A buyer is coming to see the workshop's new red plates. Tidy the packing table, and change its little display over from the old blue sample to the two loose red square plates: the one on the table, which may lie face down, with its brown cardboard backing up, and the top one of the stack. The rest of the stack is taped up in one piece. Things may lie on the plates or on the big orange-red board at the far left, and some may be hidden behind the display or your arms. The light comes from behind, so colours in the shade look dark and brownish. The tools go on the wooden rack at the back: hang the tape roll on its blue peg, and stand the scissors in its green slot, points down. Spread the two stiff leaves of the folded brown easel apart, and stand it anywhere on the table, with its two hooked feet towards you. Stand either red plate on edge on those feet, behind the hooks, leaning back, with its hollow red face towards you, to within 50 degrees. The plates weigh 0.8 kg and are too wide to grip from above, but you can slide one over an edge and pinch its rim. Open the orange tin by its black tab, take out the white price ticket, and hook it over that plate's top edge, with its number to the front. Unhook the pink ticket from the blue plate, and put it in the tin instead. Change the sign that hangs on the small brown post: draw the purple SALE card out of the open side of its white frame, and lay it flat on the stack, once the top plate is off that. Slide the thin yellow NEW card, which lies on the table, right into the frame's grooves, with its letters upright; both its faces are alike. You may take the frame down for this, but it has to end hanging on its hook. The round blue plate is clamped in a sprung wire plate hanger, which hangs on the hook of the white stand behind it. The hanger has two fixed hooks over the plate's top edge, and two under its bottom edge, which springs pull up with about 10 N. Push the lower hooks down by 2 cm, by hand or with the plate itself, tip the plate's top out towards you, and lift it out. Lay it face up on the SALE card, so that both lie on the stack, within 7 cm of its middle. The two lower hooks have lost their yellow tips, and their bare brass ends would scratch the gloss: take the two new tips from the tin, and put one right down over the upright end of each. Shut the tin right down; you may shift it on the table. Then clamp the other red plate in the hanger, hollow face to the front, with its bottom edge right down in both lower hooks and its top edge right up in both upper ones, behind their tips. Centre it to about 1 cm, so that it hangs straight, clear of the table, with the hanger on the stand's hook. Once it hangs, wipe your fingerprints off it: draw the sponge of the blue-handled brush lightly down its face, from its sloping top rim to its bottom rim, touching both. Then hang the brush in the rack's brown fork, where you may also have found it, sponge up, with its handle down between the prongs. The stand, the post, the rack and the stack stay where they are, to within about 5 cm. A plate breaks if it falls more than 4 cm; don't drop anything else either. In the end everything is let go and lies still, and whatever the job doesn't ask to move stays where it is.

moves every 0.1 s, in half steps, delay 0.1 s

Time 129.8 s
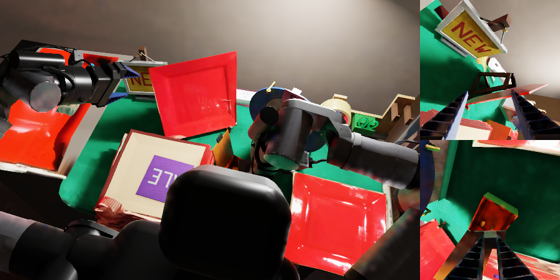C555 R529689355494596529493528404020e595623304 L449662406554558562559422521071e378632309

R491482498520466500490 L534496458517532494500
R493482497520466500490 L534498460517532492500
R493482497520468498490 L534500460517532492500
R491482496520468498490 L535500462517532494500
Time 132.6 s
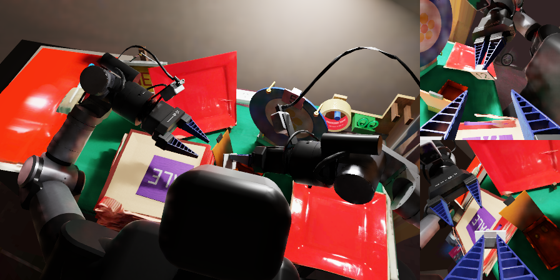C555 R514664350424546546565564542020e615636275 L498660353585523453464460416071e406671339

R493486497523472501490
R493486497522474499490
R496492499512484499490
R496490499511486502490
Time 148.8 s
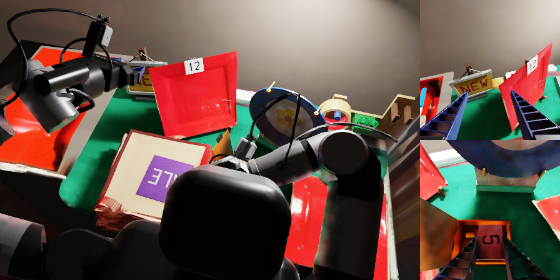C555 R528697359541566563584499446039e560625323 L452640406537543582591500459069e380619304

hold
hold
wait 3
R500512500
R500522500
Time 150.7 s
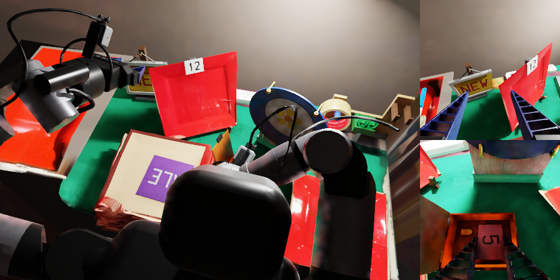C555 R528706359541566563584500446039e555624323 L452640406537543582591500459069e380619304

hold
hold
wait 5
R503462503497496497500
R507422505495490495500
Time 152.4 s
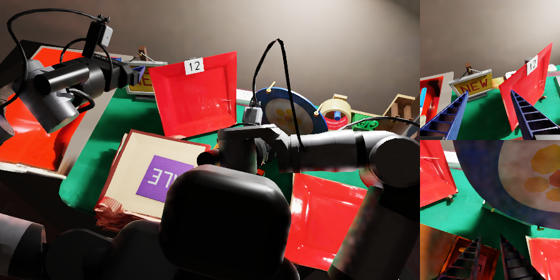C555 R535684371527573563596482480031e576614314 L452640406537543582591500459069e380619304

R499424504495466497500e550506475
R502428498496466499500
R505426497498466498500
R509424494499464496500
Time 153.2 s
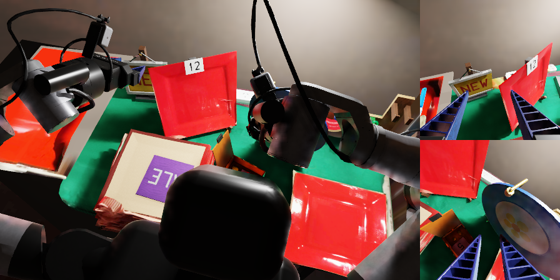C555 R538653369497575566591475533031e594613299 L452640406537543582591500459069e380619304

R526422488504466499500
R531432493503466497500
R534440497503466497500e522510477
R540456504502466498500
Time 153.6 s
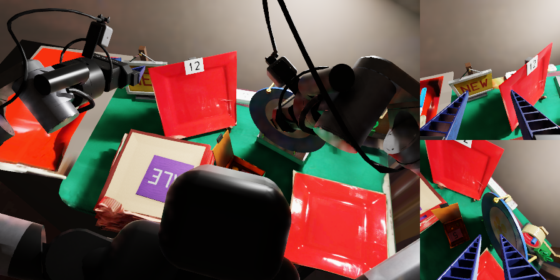C555 R543638367481574564578471556031e600612291 L452640406537543582591500459069e380619304

R545468509501468496500
R537486512501478496500
R525496511502486498500
R516500509500490498500
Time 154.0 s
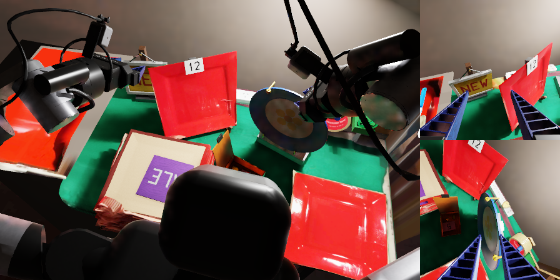C555 R550633368471574560563468570031e603615288 L452640406537543582591500459069e380619304

R514500507500492500500
R511502504500492500500
R511500504500494500500
R511498506500494498500
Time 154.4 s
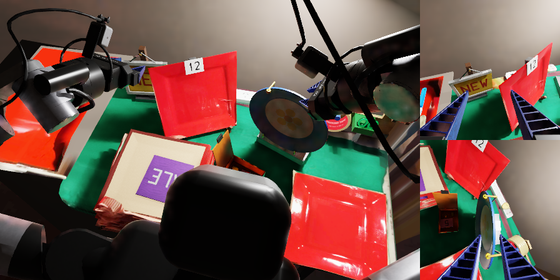C555 R553632369467574559558467574031e604616288 L452640406537543582591500459069e380619304

R511500506500494498500
R505504503
R502504500
hold
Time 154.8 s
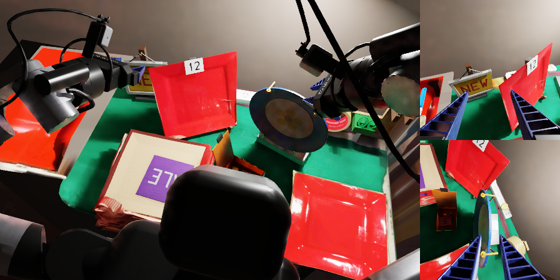C555 R555632370466574558555466576031e604617288 L452640406537543582591500459069e380619304

hold
R492522512
R488538521
R488538519
R491528516
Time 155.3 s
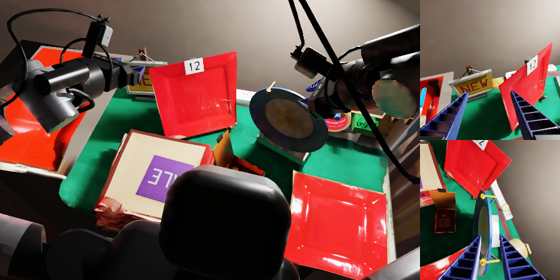C555 R553636373466574558555466576031e604618289 L452640406537543582591500459069e380619304

R489524517
R491524516
R496516509
R497512507
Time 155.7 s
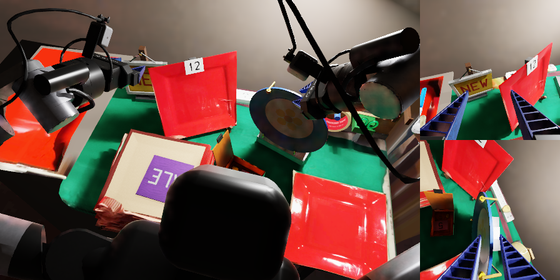C555 R551640376466574558555466576031e604620291 L452640406537543582591500459069e380619304

R496512509
R494514510
R495512507
R495512507
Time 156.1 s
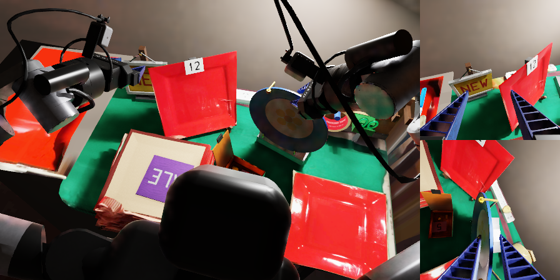C555 R551642377466574558555466576031e603620292 L452640406537543582591500459069e380619304

R495512507
R497510507
R499506504500500500469
R500504502500500500469
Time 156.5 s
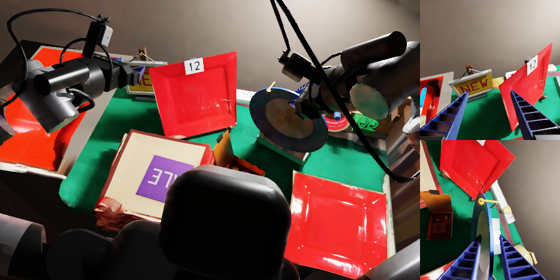C555 R550643378466574558555466576025e603621293 L452640406537543582591500459069e380619304

R500504500500500500483
R500504498500500498495
R500504498500500498495
R500504498500500500495
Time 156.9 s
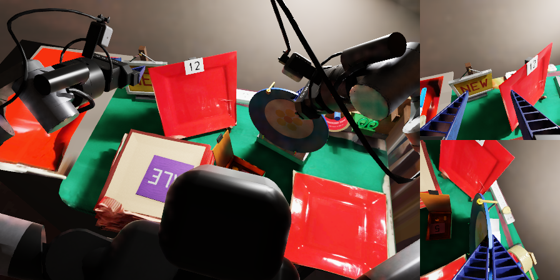C555 R550644379466574558555466576006e603621293 L452640406537543582591500459069e380619304

hold
hold
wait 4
R500514500
R500526500
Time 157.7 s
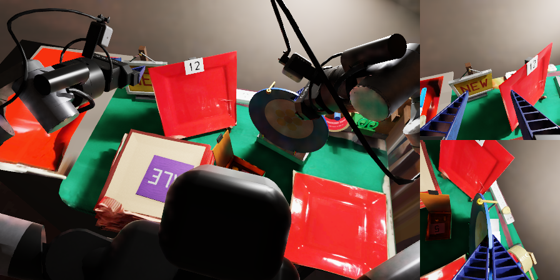C555 R550644378466574558555465576006e604621292 L452640406537543582591500459069e380619304

R497530497502500498495
R494528493503500497495
R488520482508500492495
R482512473512500489495
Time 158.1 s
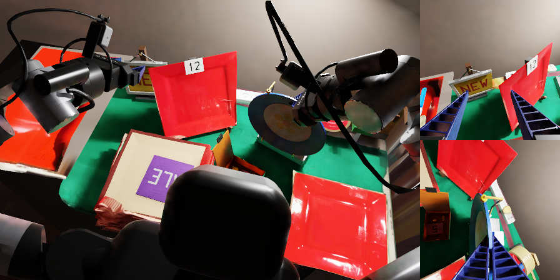C555 R549648378467572561556462574006e605623290 L452640406537543582591500459069e380619304

R477508468515498486495
R477508468515498486495
R482486475508498492495
R486462483
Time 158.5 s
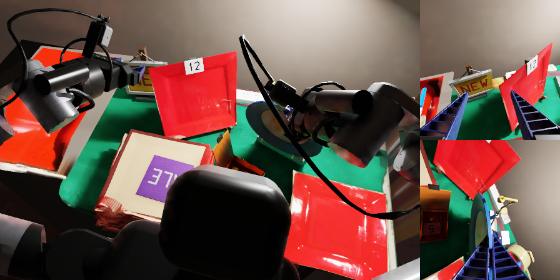C555 R546648372473568568552451570006e607621286 L452640406537543582591500459069e380619304

R492446490
R494444491
R494442493
R493438495
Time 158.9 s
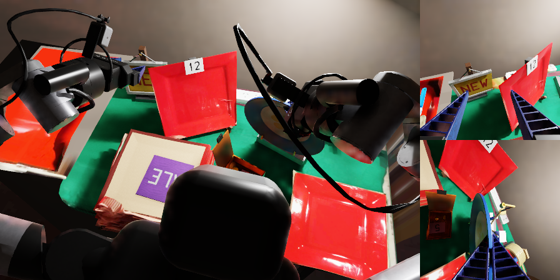C555 R544640369473569567552451570006e605618287 L452640406537543582591500459069e380619304

R496454499
R498478502e496502509
R500492502e498506509
R499492504
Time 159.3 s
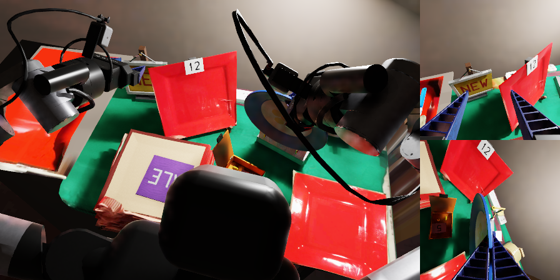C555 R543634368473569567551451570006e603616289 L452640406537543582591500459069e380619304

R501492504
R501492504
R503492503
R501490504
R501490504
R501490504
R501490504
R501490504
R500492502
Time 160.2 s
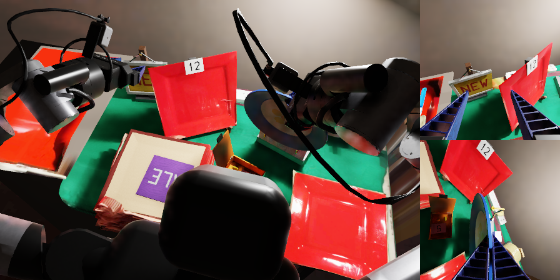C555 R543634369473569568552451570006e603616289 L452640406537543582591500459069e380619304

R500496500
hold
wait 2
R489502488489504506495
R476506476477510515495
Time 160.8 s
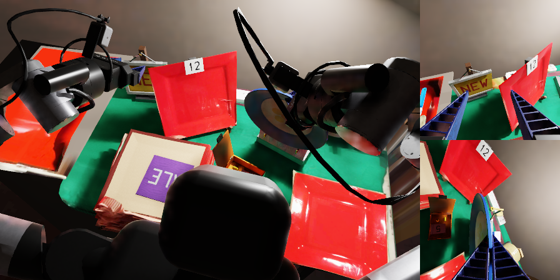C555 R543633368473569567552452570006e603616290 L452640406537543582591500459069e380619304

R471508471470512521495
R473508471470512523495
R474510473473512524495
R474514473472512522495
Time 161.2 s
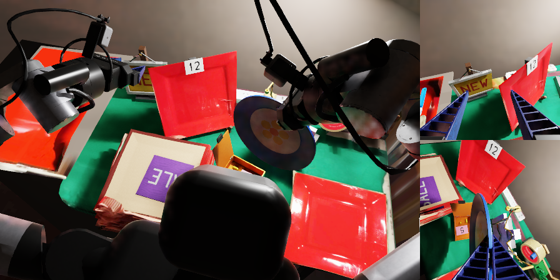C555 R537634363467576555564475573006e600615293 L452640406537543582591500459069e380619304

R472518475472514522495
R471522478473514524495
R469528482473514526495
R468532486473514526495
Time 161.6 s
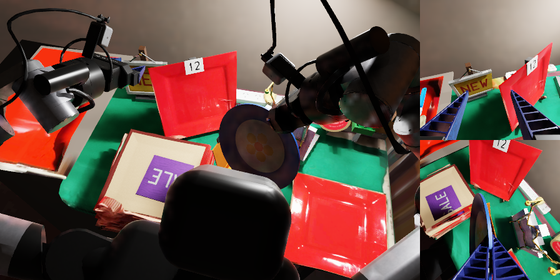C555 R531638358458579544573500568006e599616295 L452640406537543582591500459069e380619304

R463536490475514526495
R459538492475514526495
R458544493475514526495
R456548495477516527495
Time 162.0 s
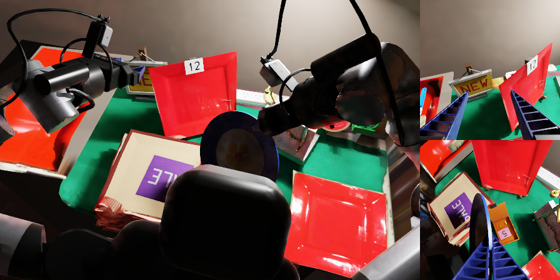C555 R524644356447577536577526558006e600620297 L452640406537543582591500459069e380619304

R452550496477516527495
R452550496480516529495
R450550497480516529495
R454552496480516529495
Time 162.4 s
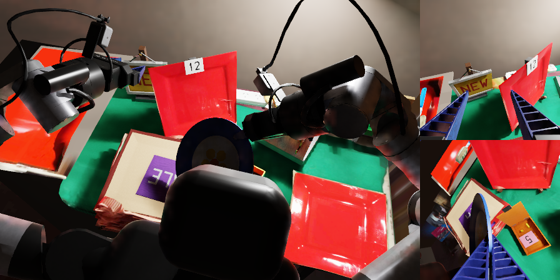C555 R514653356436570532576549543006e602627297 L452640406537543582591500459069e380619304

R454552496482516531495
R453554492482516531495
R457554491484514530495
R457554491484514530495
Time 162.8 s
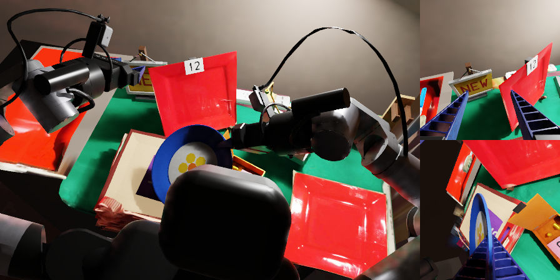C555 R504663356426558533566569528006e605636296 L452640406537543582591500459069e380619304

R460556494484516532495
R459556492485516534495
R464556494486514532495
R468550493488510527495
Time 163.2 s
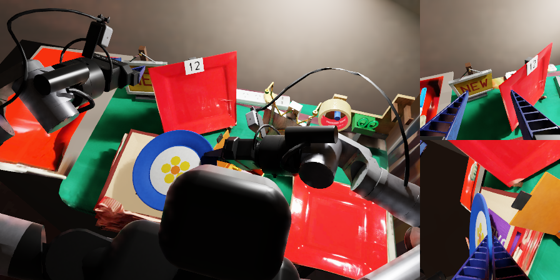C555 R496673356418543538551585514006e608646293 L452640406537543582591500459069e380619304

R474540495490508521495
R483534496493506514495
R489528496496504509495
R491526496497502507495
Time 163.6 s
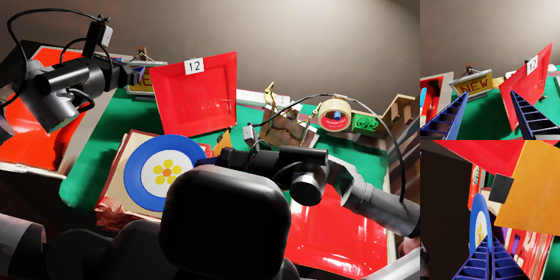C555 R492681356416534541540591507006e608653292 L452640406537543582591500459069e380619304

R493520495497500505495
R495516497
R498514500
R498512498
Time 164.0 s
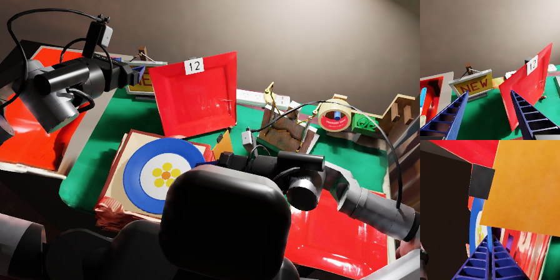C555 R491684356415533541539592507006e607656292 L452640406537543582591500459069e380619304

R498512498
R498512498
R500512498
R500506498498502502517
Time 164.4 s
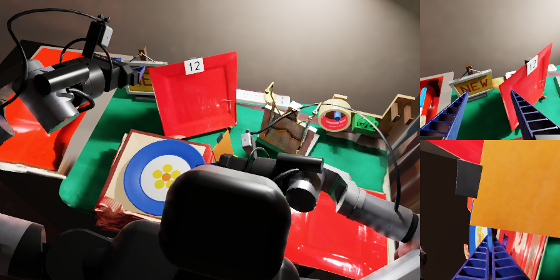C555 R491687356415533541538592507006e607657292 L452640406537543582591500459069e380619304

R498504500498502500517
R500504498498500500513e498510498
R501508496e499512496
R501508496
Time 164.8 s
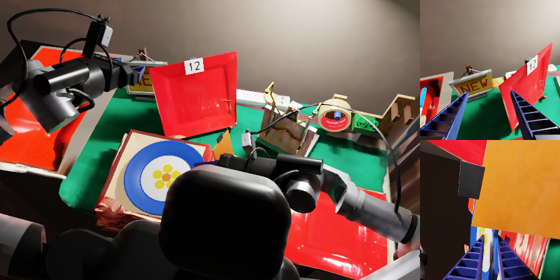C555 R491686356415531542537592507022e607658292 L452640406537543582591500459069e380619304

R501508496
R501510496
R499510496
R499508496
R501508496
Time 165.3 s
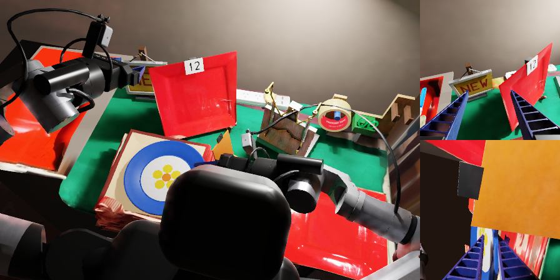C555 R491686356415531542537593507022e607659291 L452640406537543582591500459069e380619304

R501508496
R501510496
R501510496
R501510496
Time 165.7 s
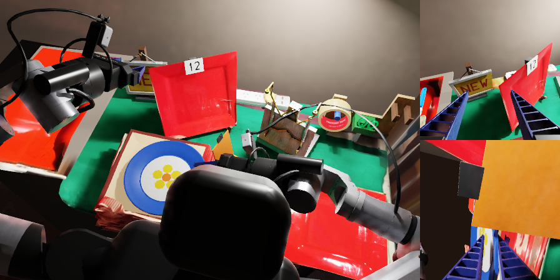C555 R491686356415531542537593507022e607659291 L452640406537543582591500459069e380619304

R499508496
R499508496
R501508496
R501508496
R499508496
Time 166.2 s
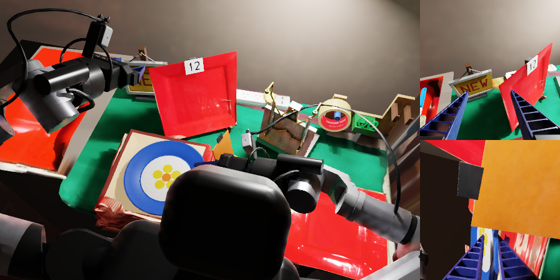C555 R491686356415531542537593507022e607659291 L452640406537543582591500459069e380619304

R499508496
R501508496
R510504492 L520520488506508499460
R521500485 L540538475512518497460
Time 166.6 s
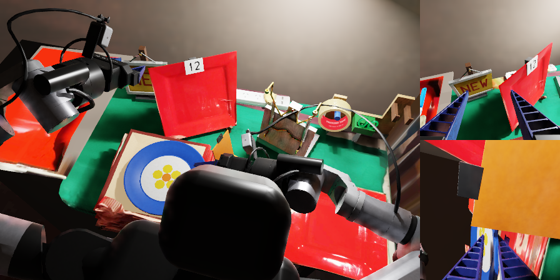C555 R492686356415531542537593506022e607659291 L453640406538542582591500458063e380619303

R527494484 L550556467510522498460
R516494490 L530538479506512499464
R524494487 L530540477504516499476
R538490477 L539544473508524498494
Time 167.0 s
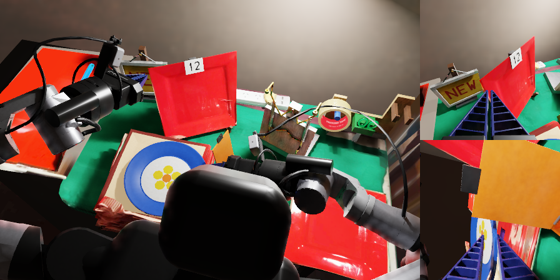C555 R496685354415532542538592506022e610657286 L461647401549535580585502447003e379620300

R538490479 L535550472505522497500
R532496489490506500500 L535552472503526497500
R532500495479514498500 L540554469505532497500
R522500497485512497500 L526542480503520497500
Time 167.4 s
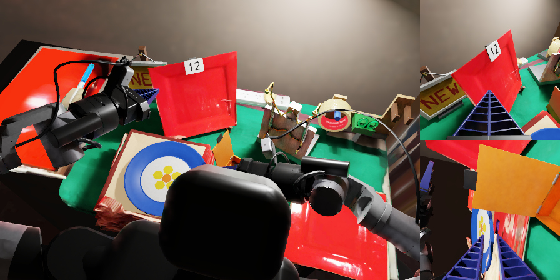C555 R504684351417534543538593499022e613655280 L469656395564529571573504432000e378621299

R513502503483512498493 L528538478502522498500
R514508507473518500493 L543540470506534499500
R517506511473522498500 L545548470502538502500
R516508509473522498500 L543544470500538502500
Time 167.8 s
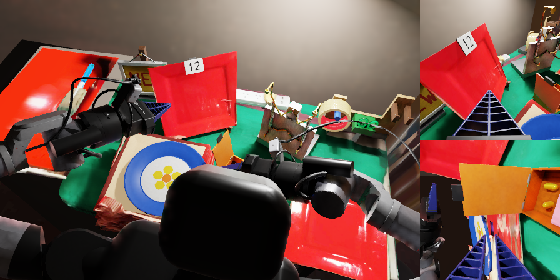C555 R507685352422541546538591483016e614648279 L475663391576526559560506420000e378623302

R514506509473522500500e498478509 L541540473499538504500
R514510507471522498500 L542538477495536507500
R512508508471522498500 L542534479494534511500
R512508508473522500500 L541532481495534513500
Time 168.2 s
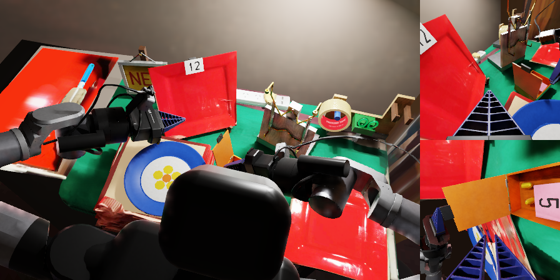C555 R511686355432554549532583454016e613641281 L486672383590530533532506406000e382624314

R512510510473522500500 L543526482495534515500
R510510510473524500500 L543526482493534516500
R508508510473524500500 L545526482494534518500
R508508508473524500500 L543528482496532519500
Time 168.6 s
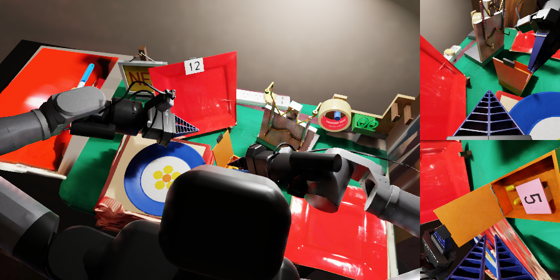C555 R514688357440564549522572434016e612639284 L495678379591542508507504400000e390626326

R508510510473526500500 L547528482496532521500
R506510511475526499500 L547528480496530521500
R504506507485514499500 L530514489498518511500
R504504507485514499500 L510504498e508508510
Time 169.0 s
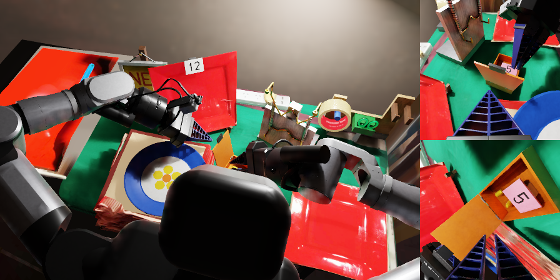C555 R516690359448572546509558419016e609638289 L504684374584554487485500401000e400626337

R508510507478524501500
R508510508475526499500
R510512510475526497500
R508510510473528500500e481504533
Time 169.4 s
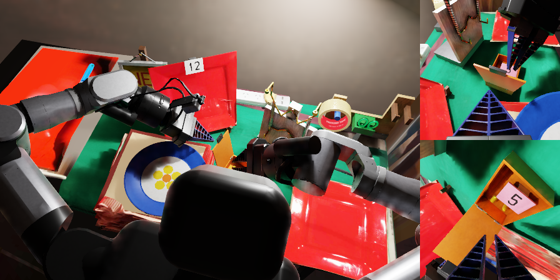C555 R517692360456579543495545411016e607637294 L504684374583554487484500401000e401627339

R508510508473528500500e478506531
R508510510475526499500
R508508510475526499500
R508510510475528499500
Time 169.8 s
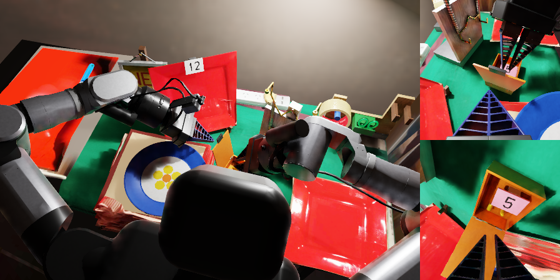C555 R519694362464587535477528407016e603637300 L504684374583554486484500401000e401627339

R508510510475528499500
R505508505485516499500
R503506505487514499500
R505508505484520499500
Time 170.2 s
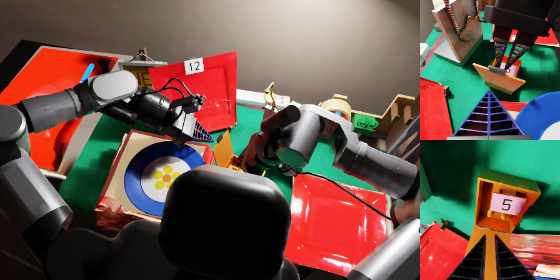C555 R521696364470591528462515409016e599636304 L504684374583554486484500401000e401627339

R504506507484518499500
R506508507484518499500
R504508507484520499500
R505508505484520499500
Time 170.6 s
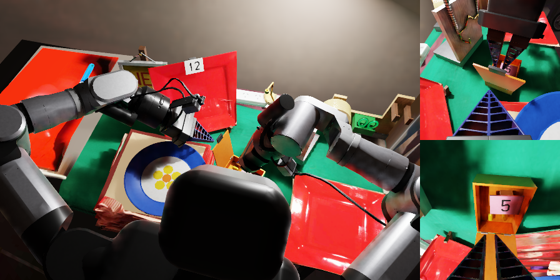C555 R522697365473594521450505413016e595636308 L504684374583554486484500401000e401627339

R502504502492510500500
hold
hold
hold
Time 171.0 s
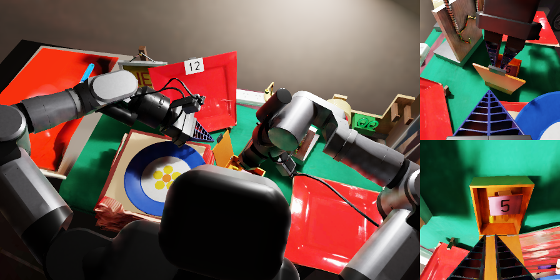C555 R522698366475595518445501417016e594636309 L504684374583554486484500401000e401627339

R496530501498502500500
R492558502498504500500
R493558497
R493538497
R494526501
